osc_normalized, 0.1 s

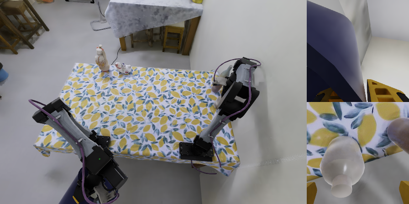R 349 -488 142, 8 -8 -99, 95 -29 11, 90. L -263 215 193, -74 53 -42, -37 21 91, 11. Camera -191 -48 842, 51 2 -86, 7 -100 2

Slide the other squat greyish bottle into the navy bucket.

[0.002, -0.002, 0.002, 0.000, 0.000, 0.000, -0.94, 0.000, 0.000, 0.000, 0.000, 0.005, 0.003, 1.00]
